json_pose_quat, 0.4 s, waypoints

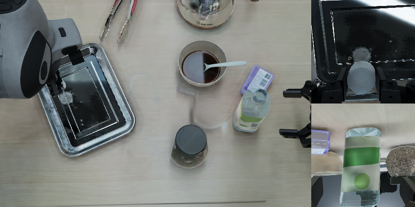R 382 -320 87, 18 89 -42, -97 22 5, 85. L 470 192 63, -1 0 -100, -93 -37 1, 31. Camera 113 -34 893, 34 0 -94, -1 -100 0
{"right": {"position": [0.382, -0.320, 0.087], "rotation": [0.407, -0.517, 0.668, 0.349], "gripper": 0.085}, "left": {"position": [0.470, 0.192, 0.063], "rotation": [0.004, 0.829, -0.559, -0.002], "gripper": 0.031}}

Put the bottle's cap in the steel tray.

{"left": {"position": [0.478, 0.190, 0.038], "rotation": [0.002, 0.827, -0.563, 0.002], "gripper": 0.000}}
